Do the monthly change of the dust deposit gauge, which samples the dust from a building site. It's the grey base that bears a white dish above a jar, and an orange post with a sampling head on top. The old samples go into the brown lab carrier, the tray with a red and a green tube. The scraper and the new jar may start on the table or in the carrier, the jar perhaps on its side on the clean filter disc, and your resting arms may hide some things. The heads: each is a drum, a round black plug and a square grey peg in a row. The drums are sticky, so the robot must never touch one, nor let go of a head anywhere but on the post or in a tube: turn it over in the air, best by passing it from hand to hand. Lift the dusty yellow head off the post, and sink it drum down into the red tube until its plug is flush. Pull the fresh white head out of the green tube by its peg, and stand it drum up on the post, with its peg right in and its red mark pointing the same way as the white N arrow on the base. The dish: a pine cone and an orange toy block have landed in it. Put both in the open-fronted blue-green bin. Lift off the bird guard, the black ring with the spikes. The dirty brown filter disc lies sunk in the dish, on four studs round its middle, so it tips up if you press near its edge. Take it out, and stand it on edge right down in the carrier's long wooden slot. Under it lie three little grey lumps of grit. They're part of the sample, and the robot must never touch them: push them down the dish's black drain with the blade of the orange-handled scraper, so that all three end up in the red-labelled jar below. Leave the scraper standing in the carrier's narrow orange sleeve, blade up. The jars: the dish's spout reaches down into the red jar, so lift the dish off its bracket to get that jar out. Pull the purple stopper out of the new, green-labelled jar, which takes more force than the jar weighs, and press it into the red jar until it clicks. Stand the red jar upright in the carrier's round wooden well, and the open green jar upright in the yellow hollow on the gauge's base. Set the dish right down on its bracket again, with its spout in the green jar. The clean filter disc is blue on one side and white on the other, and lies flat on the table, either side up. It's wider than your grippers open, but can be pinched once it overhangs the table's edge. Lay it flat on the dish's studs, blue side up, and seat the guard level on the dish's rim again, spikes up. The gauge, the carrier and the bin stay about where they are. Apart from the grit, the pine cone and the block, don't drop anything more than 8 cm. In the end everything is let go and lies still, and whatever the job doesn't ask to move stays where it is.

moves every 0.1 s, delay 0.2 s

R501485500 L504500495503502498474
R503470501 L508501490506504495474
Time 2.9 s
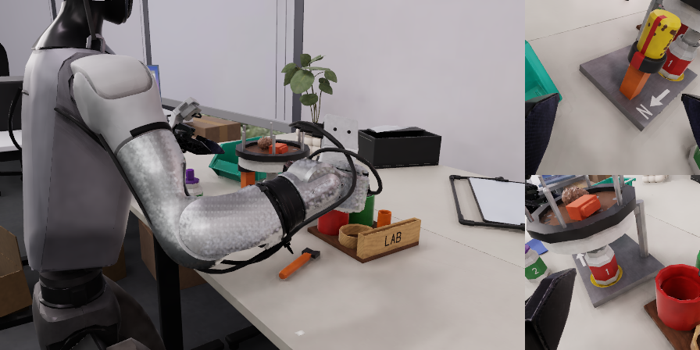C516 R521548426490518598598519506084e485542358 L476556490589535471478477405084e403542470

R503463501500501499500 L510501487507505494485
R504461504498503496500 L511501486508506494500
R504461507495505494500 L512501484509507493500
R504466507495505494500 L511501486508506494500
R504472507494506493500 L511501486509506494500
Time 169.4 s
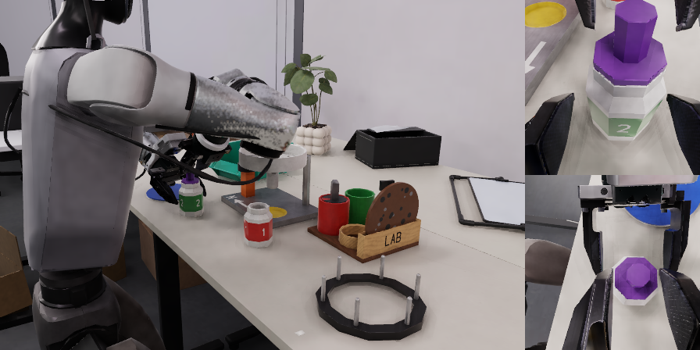C516 R464558460453573549572500569031e502521396 L465572458561547437429498429063e418511487

R499504500 L503499497
R499503500 L502499498
R499502500 L501499498
R499502500499500500469 L501499497500502499460
R499502500499500500469 L501499497500502499460
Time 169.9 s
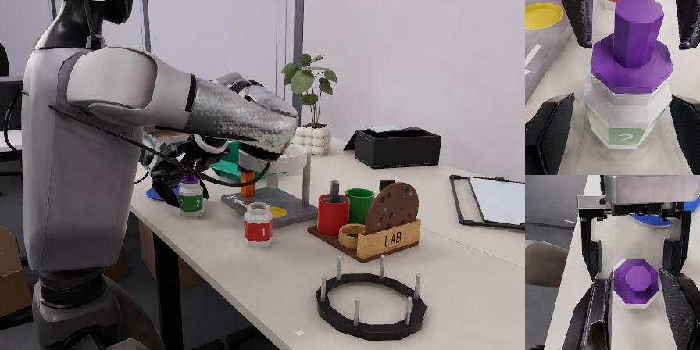C516 R464559460453573549572500569025e502521397 L466573458562547437429499430057e419512487

R500502499499500500482 L501499498500502499460
R500502499499500499486 L501499498500501499460
R500502499499500499486 L501499498500501499460
R500502499499500500486 L501499499500500500460
R501502499 L501499499
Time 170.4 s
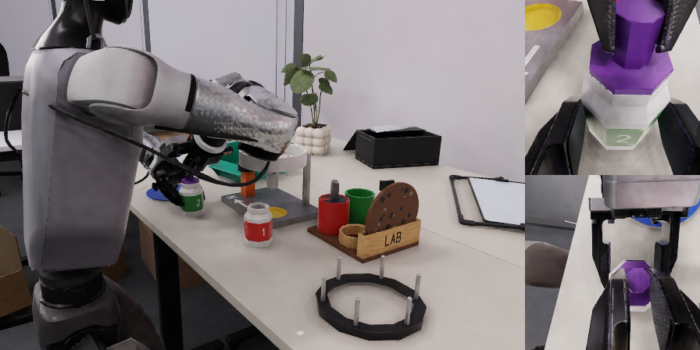C516 R464559460453573549572500569014e502522397 L466573458561547436428499431044e419512487

R500502499 L501499499
R500502499 L501499499
R500502499 L501499499
R500502499 L501499499
R500502499 L501499499
R500502499 L501499499
R500502499 L501499499
R500502499 L501499499
hold
R500496499
R500491499 L501500499
R500486499
R499481501
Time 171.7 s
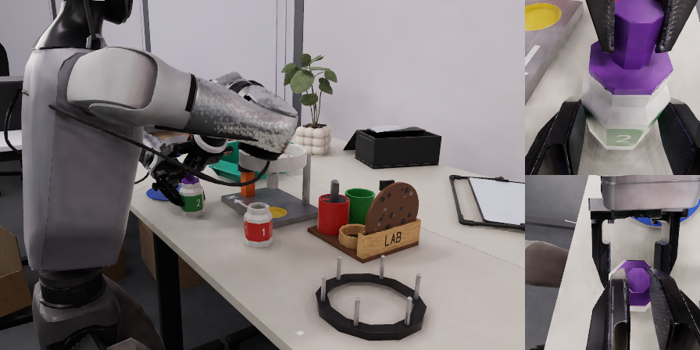C516 R464559460454574548572500569014e502521397 L467573457561547436428499431044e419512487

R498477502 L498502502
R498475503503500501490 L497505502
R503479496503502501490 L497503502
R508485487501504502490
R515486477501506503490
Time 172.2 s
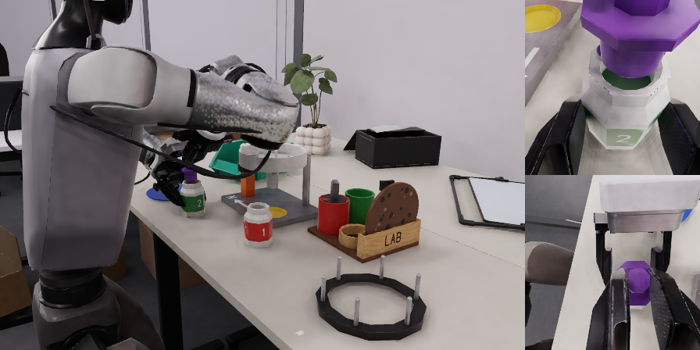C516 R465552459455575549573500568014e503518396 L467573457561547436428499431044e419512487

R517486472500508503490
R519487470501509502490
R519488470501508502490 L500500500500500499519
R522489470501509501490 L500500499500500500519
R522489472501509500490 L501499500500500500517
